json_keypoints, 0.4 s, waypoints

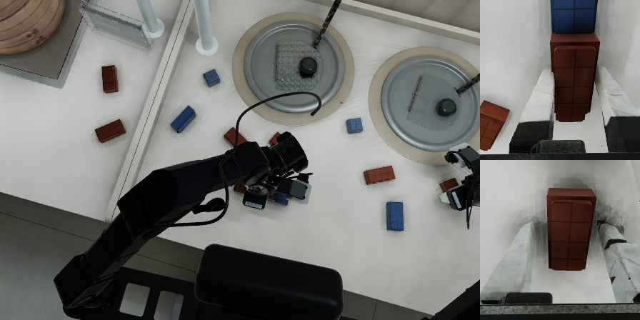R 359 -427 15, 12 8 -99, 54 -84 0, 49. L 273 6 35, 0 -14 -99, -100 7 -1, 32. Camera 121 28 967, 22 4 -97, 20 -98 0
{"right": {"points": [344.6, -437.2, 134.1, 340.2, -398.6, 15.5, 377.6, -456.2, 15.2]}, "left": {"points": [272.6, 23.7, 154.2, 246.9, 8.2, 35.2, 298.3, 4.7, 35.7]}}

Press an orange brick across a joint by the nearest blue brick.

{"right": {"points": [345.1, -436.8, 134.2, 348.4, -411.3, 15.4, 369.5, -443.6, 15.4]}, "left": {"points": [274.1, 23.9, 153.2, 227.1, 10.5, 34.4, 318.4, 4.0, 34.3]}}
